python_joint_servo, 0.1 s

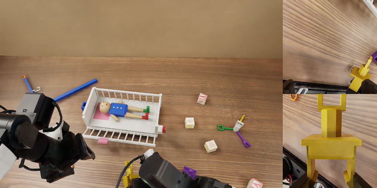R joints 61 71 35 -14 -11 57, 127 45 105, 14 64 -75, 18 -76 -62, 38. L joints -2 64 56 -75 21 -35, 182 183 169, 11 -37 -92, 50 -78 37, 63. Camera 7 -5 703, 60 6 -80, 5 -100 -4
right.servo_j([1.071, 1.232, 0.604, -0.248, -0.190, 0.999])
right.gripper.move(0.038)
left.servo_j([-0.039, 1.113, 0.975, -1.307, 0.365, -0.604])
left.gripper.move(0.063)

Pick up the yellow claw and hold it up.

right.servo_j([1.009, 1.160, 0.532, -0.147, -0.313, 0.869])
right.gripper.move(0.026)
left.servo_j([-0.125, 1.124, 1.027, -1.305, 0.476, -0.553])
